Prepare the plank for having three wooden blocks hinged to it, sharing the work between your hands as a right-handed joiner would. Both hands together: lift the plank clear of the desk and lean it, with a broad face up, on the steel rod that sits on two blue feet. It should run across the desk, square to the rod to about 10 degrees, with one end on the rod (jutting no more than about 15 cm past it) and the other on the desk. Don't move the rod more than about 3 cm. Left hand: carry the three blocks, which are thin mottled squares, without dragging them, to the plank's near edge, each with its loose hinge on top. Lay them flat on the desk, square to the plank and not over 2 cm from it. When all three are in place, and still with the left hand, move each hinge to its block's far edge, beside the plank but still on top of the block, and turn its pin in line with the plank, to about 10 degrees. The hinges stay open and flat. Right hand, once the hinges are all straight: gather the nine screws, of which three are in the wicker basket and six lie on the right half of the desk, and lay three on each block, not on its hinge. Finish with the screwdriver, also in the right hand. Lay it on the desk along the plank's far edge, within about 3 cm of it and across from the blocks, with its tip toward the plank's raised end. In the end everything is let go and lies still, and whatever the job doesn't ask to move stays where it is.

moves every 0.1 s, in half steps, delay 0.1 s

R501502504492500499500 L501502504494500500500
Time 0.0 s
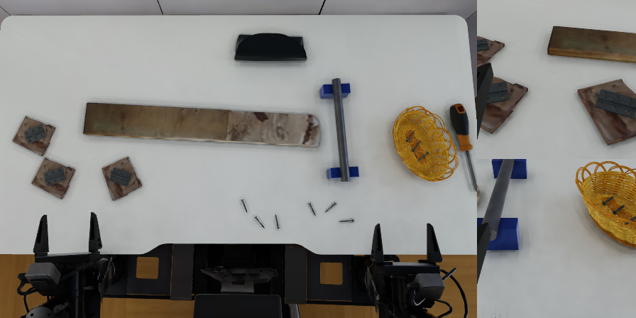C581 R580679247501501600600496499098 L412679252494501600600496506097

R499502508485500501500 L501504509485500501500
R499492519472500500500 L500498517472500500500
R500484528461500501500 L499490525464500500500
R496478539456496499500 L501484532460504505500
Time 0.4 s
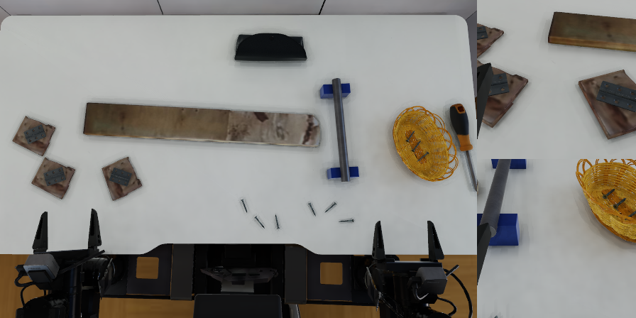C581 R581676250502514599600496498098 L412679255494516598600497507097

R490478545455492496500 L502484535461506509500
R481480551458486493500 L507482539463510514500
R482480555461484490500 L506482541464512517500
R485484558464486489500 L508484543467514520500
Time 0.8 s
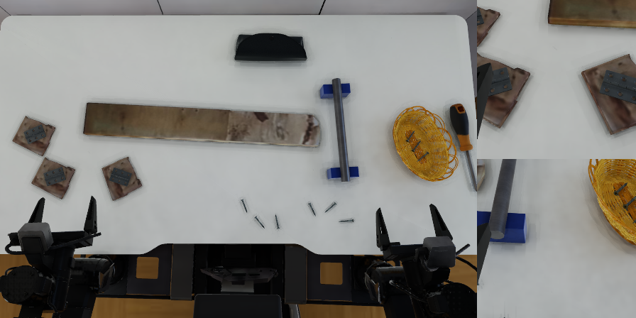C581 R577670258494537593599491510098 L413676262497541591600507500097

R487486559465488490500 L501486543469512521500
R470492559466478488500 L510490542471518521500
R468496559469476486500 L510490542472518519500
R464500559473474486500 L512494543473522522500
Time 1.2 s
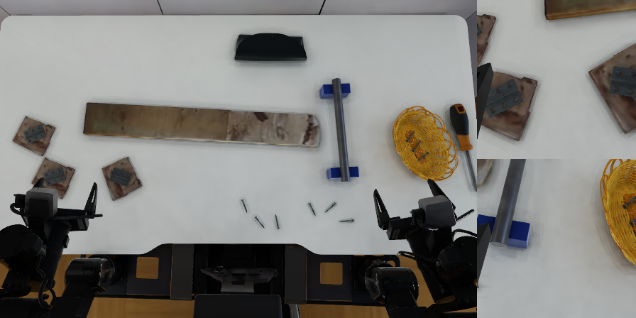C581 R574666268490554584596485522098 L414674270498558581597520488097

R462502557475474487500 L512494543475524521500
R457506554475474487500 L515498542475524521500
R455508554475474487500 L515500542476524519500
R451514552477472487500 L515504542478526520500
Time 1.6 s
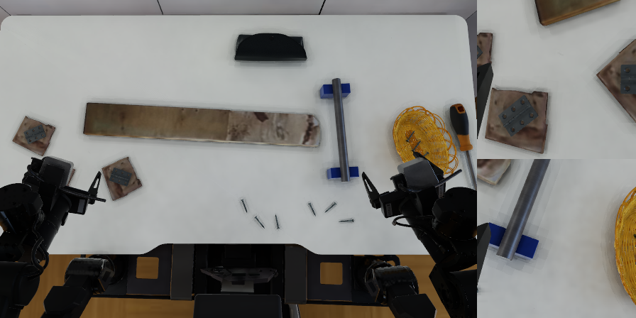C581 R567665278482566573590480540098 L416674278501571570590531468097

R449516552479472488500 L515504542478526520500
R449520547479472488500 L518506538479528518500
R447522547479470488500 L518508538479528518500
R444526543479470488500 L518512538479530518500
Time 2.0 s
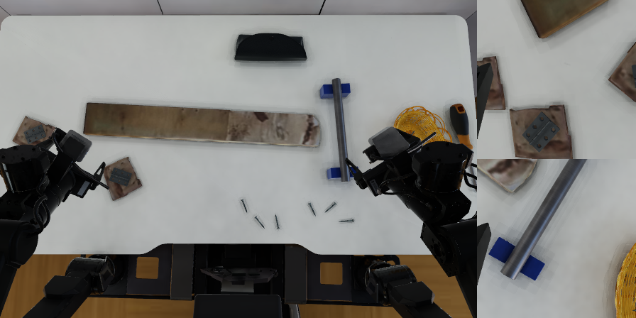C581 R558666287475575561578479558098 L419676286502581559577536447097

R443528541481472487500 L520512539479530516500
R439532538481470487500 L520514537480530514500
R438534535481470489500 L521516535480530514500
R439540533481470489500 L522520534480530514500
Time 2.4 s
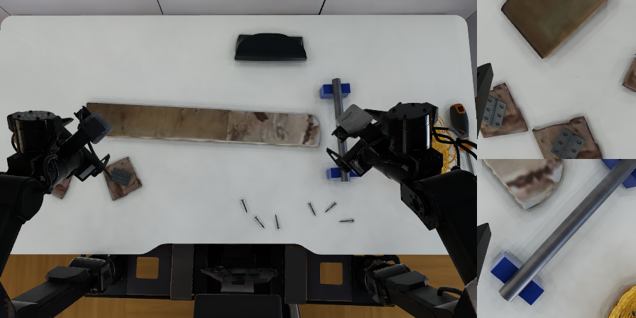C581 R548670295471583548564479574098 L422679293504589546560535428097

R438542530483470489500 L522520534478532513500
R435546525483470489500 L523522532478532513500
R434548523483470489500 L523524532479532511500
R436552519483470489500 L523528530479532510500
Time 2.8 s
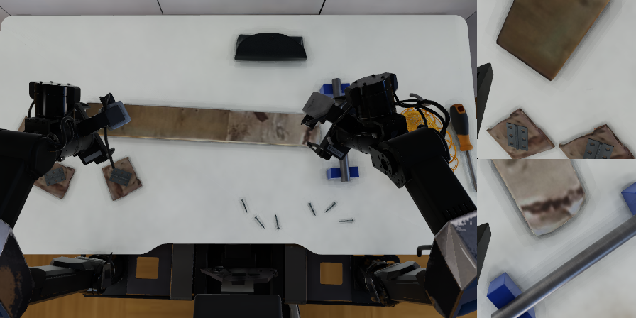C581 R537676300468588534546483587098 L426683299503595532539528412097

R436556517483470489500 L521530529479532510500
R438558513483470489500 L523530525479530510500
R437560509483472489500 L523532525480530508500
R458544504486484493500 L515520516488518504500
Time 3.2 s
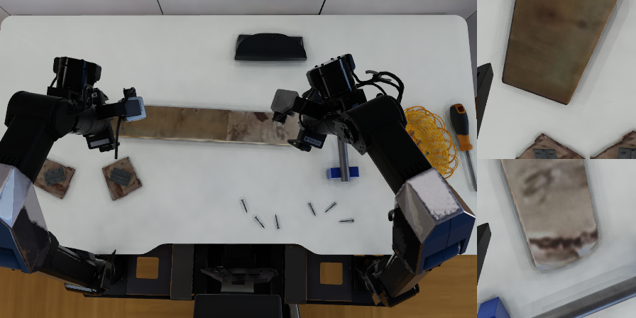C581 R526684303468593520527488596098 L429689304502598518517517403097

R464544500488486493500 L513518511489516502500
R466540500489482494500 L514516509486520503500
R462538499489482494500 L515516512488518504500
R475530497493490495500 L510516508491510501500
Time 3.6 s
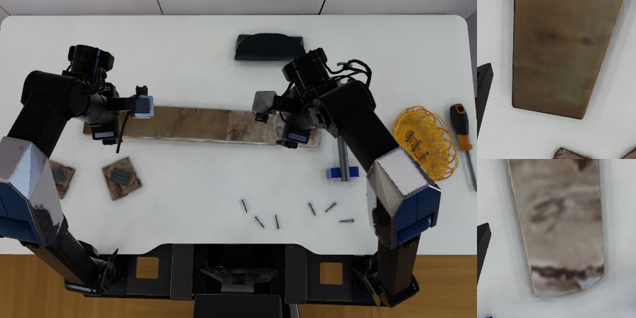C581 R520690304470595511517494598098 L432693306501600509506509401097

R481526495492492497500 L508510503494510500500
R481522493494490498500 L506508502493510502500
R481520495494492498500 L507508505493508502500
R481520493495492496500 L507510505493508502500
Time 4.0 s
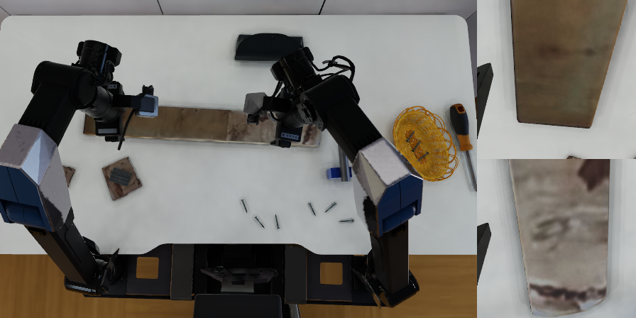C581 R517694304471595507513497599098 L432695307501600505501505400097

R484516496495492496500 L508508503496508501500
R485514495494492498500 L508506503496508501500
R485516495496494499500 L506506502496508501500
R485516495496494499500 L506508502496508501500
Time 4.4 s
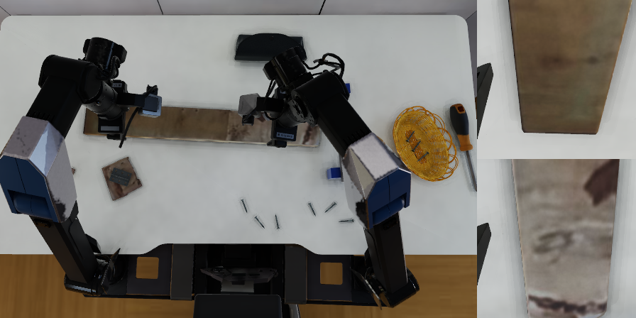C581 R516696304472596504509499600098 L433697307500600502497502400097

R489510494 L504504499
R493504495
R496500494 L503496499
R496500494 L503496499
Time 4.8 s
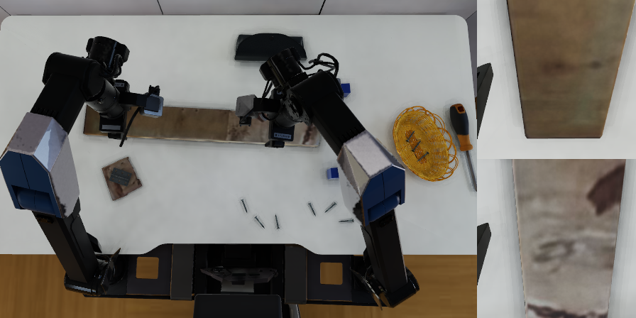C581 R515698304472596503508500600098 L433698308500600500495500400097

R496500494
R495500496
R495498496
R497500497
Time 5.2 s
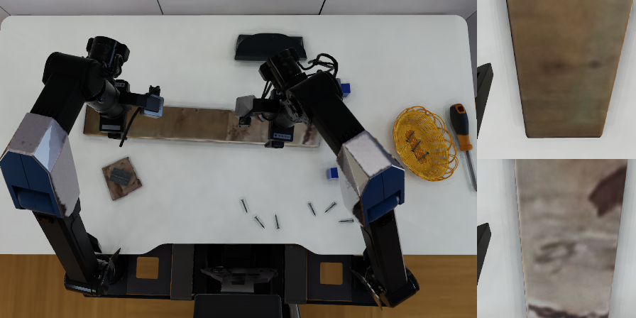C581 R514698303472596502507500600098 L434697307500600500494500400097

hold
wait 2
R500506500 L500506500
R500512500 L499512502
R500510500 L500512500
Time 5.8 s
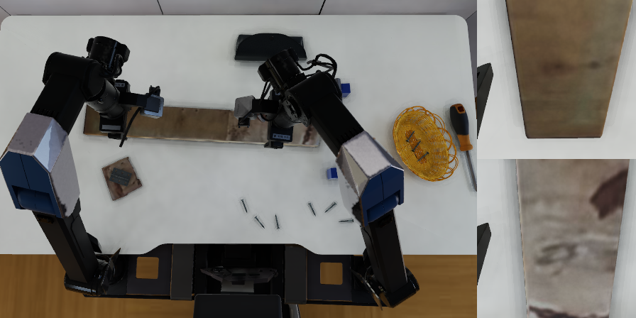C581 R514698303472596502507500600098 L434698307500600500494500400097

R500510500 L500514500
R500512500 L499516502
R500510500 L499512502
R500510500 L500512500
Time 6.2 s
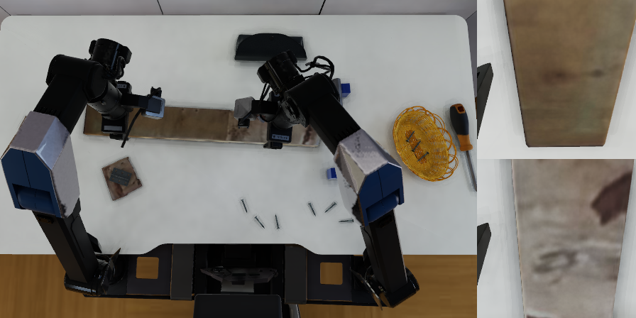C581 R514701303472596502507500600098 L434700308500600500494500400097

R499510502 L500516500
R501510498 L498514499
R501510498 L497512501
R500510500500502500500 L499514502
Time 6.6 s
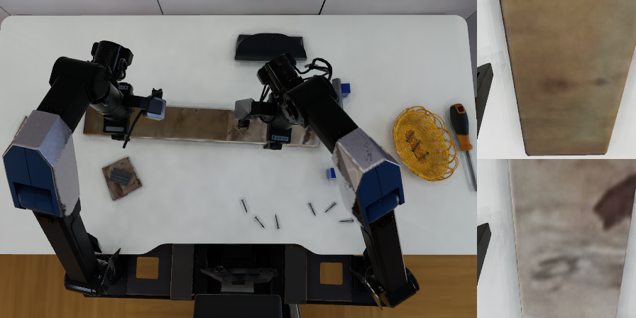C581 R514703303472596502507500600098 L434703308500600500494500400097

R500508500 L499514502
R500510500 L498516499
R500512500 L498516499
R500510500 L498514499
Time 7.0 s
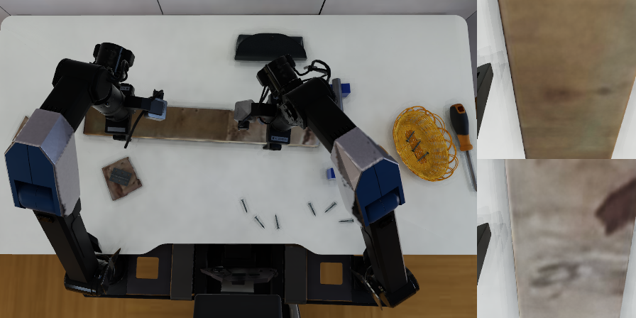C581 R514705303472596502507500600098 L434705308500600500494500400097

R500512500 L498512499
R500514500 L498514499
R501512498 L498514499
R501512498 L498514499
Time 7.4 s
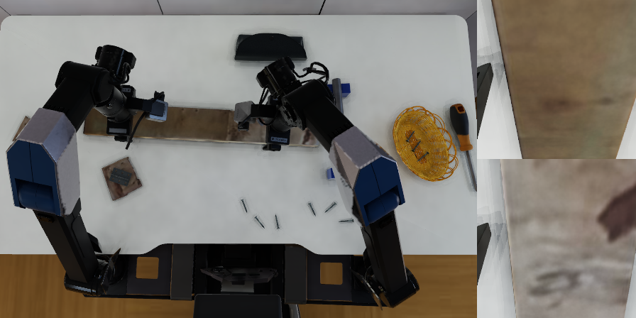C581 R514708303472596502507500600098 L434707308500600500494500400097

R502512501 L497516501
R502510501 L498514499
R500512500 L498514499
R500500500 L500500500
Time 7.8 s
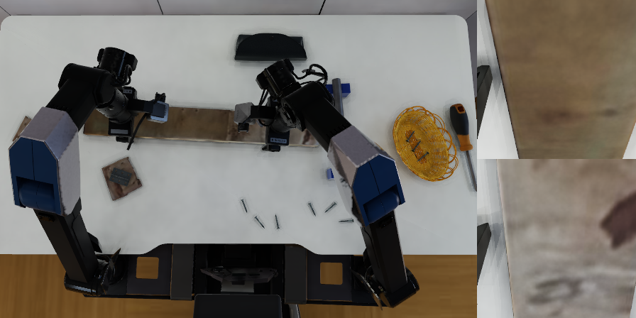C581 R514709303472596502507500600098 L434709308500600501494501400097

R500500500
hold
hold
R500504500500500500460 L500502500500500500461
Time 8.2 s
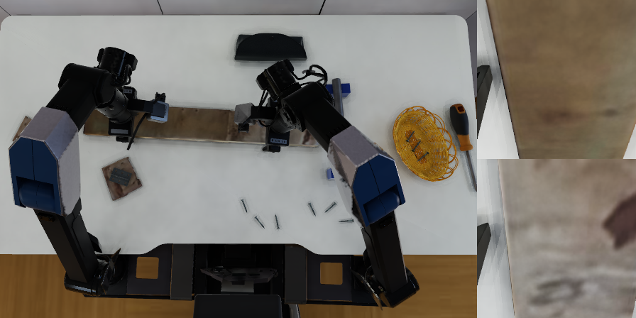C581 R514709303472596502507500600098 L434709308500600500494500400097

R500504500500500500460 L500504500500500500461
R499502502500500500474 L500504500500500500475
R500502500500500500481 L500502500500500500481
R500504500500500500481 L500502500500500500481
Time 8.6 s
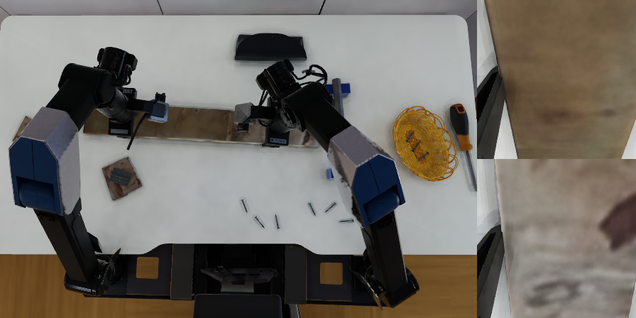C581 R514709303472596502507500600078 L434709308500600500494500400079

R500502500500500500481 L500502500500500500481
R507480498 L505482498
R511460498 L512462496
R520444497501498498490 L521450495501498498490
R525434503 L525446496504498495490
R533438502505496498490 L534454493504496495490
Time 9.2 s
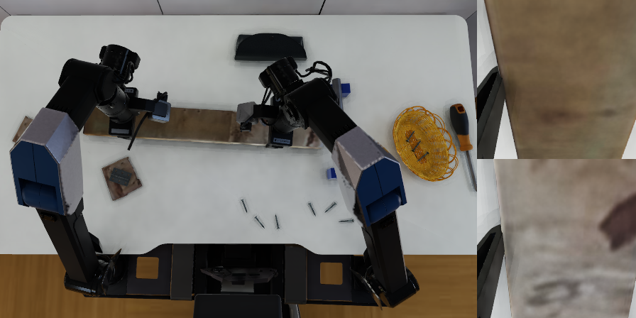C581 R516705302473596499507503600078 L436704306500600498494498400079

R542444501503496497490 L542462490504496495490
R550458497503496497490 L552476487505496493490
R555470495503498497490 L554488486504498495490
R557476491503498497490 L557496485502498494490
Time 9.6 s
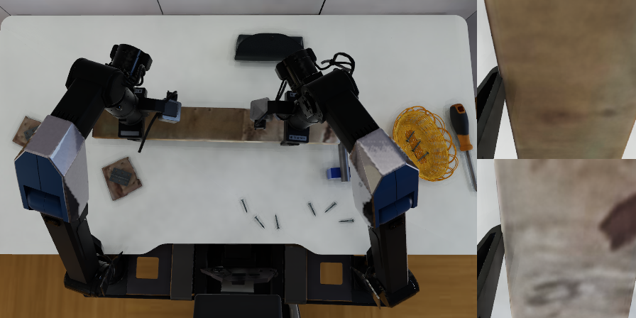C581 R524698302476597499504502600078 L444700304503600498497498400079

R558480492 L559502483502498494490
R558482492503498497490 L559504483502498494490
R558484492 L557504483502498494490
R536484496 L535500492
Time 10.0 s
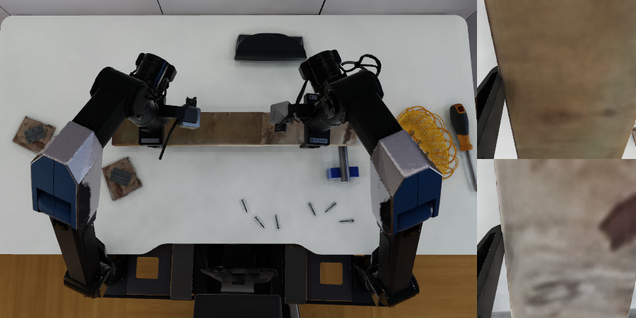C581 R535697300479598498502502600078 L455701300506600498499498400079

R531486496504498499490 L531500492503500497490
R533490497 L532502493503498497490
R534490495503496499490 L536504490
R523488496 L524500494
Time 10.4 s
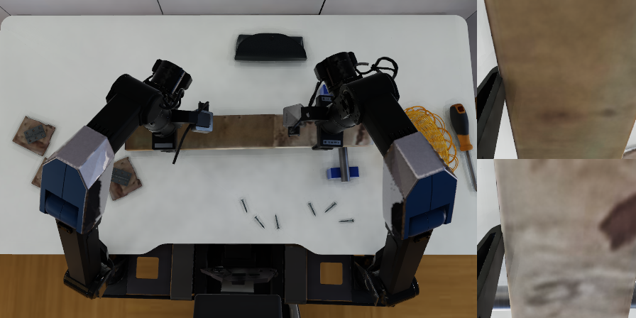C581 R542697299481598499500501600078 L462702298508600499500499400079

R511496498 L511506498
R507502498 L507512498501500498490
R505506498 L506514500
R505504498 L506512500
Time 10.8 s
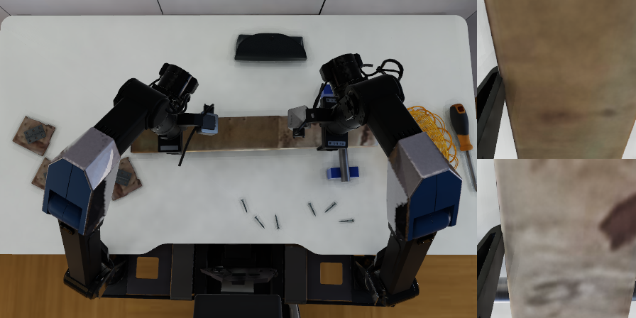C581 R543698299482598499500501600078 L464704298508600499501499400079

R504504499 L506510500
R506504500 L506510500
R504506499 L506508500
R503502499 L505504498
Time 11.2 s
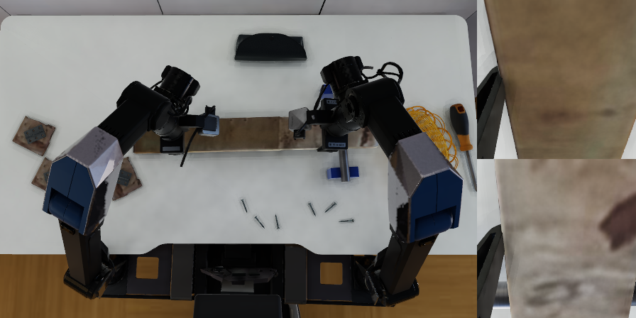C581 R544699298481598500500500600078 L464707298509600500500500400079

R504502499 L505500498
R504502499 L505500498
R503502499 L505500498
R503502499 L505500498
R503502499 L504502499
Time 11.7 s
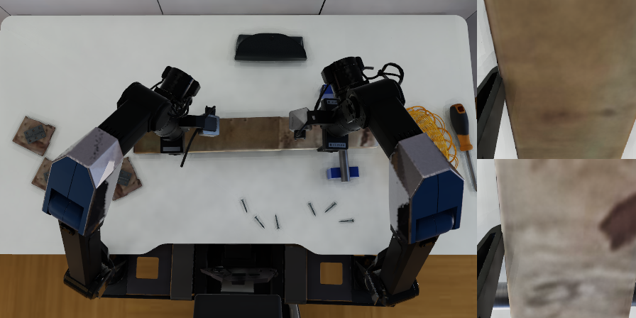C581 R544699299481598500500500600078 L464707298509600501501500400079

L504500499
hold
hold
R503500499501500498520 L503502499501500498519
R501500498501500498520 L503500499501500498519
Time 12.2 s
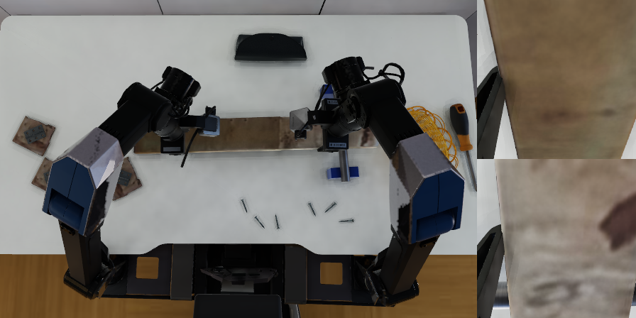C581 R544699298481598500499500600079 L465707298509600500500500400080

R501496498500500500515 L498496499500500500514
R499492502 L492492504
R506468502500510500500 L487476502502488501500
R515444501500520500500 L480462497503478499500
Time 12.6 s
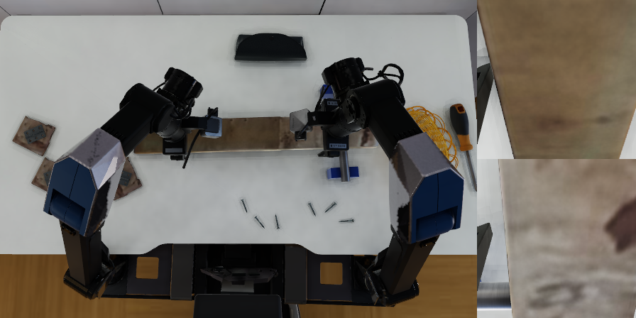C581 R544699298481598499500501600096 L466706297510600499501499400096

R523444506504532501493 L474462495503470499500
R528456506506538500493 L470466495503466497500
R533470502504540499490 L469478491503466497500
R536478500504540501493 L467484490503466497500
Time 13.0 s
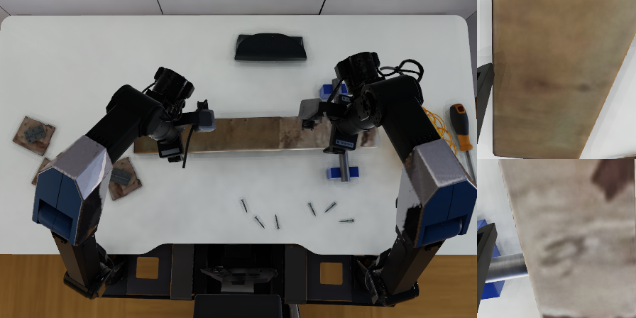C581 R549692298481598503525502597088 L462701295511599502524499403096

R540482500504540501491 L469486491503466497500
R540484500504540499494 L469490491503466499500
R538484501504540499492 L469492491503466499500
R536484500504540499494 L469494491505466498500
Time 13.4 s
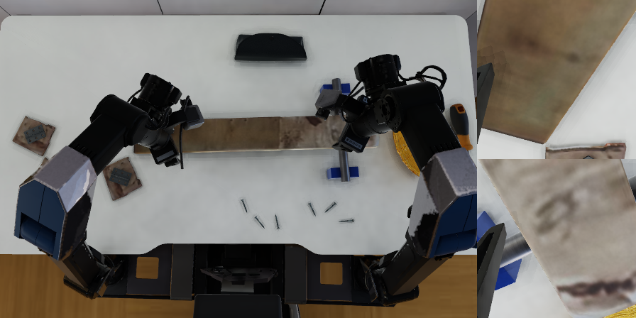C581 R555691298483598507547502588078 L458700292512599504544498410096

R536486500504540499492 L467494492505466498500
R536486500506540500494 L465494490504466499500
R536486500504540499492 L467494490504466499500
R537484499504540499494 L470494489504466499500
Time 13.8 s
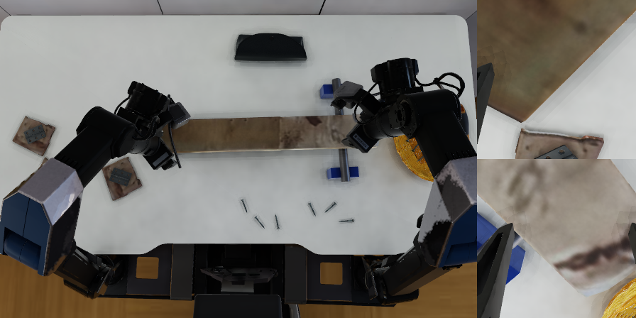C581 R563690298486598512573501569067 L453699290512599509566499425096

R536486500504540499491 L467492490504464499500
R536488500504540499494 L467494490504466499500
R536488500504540499492 L469494491506466500500
R536488500504540501494 L469494491506466500500
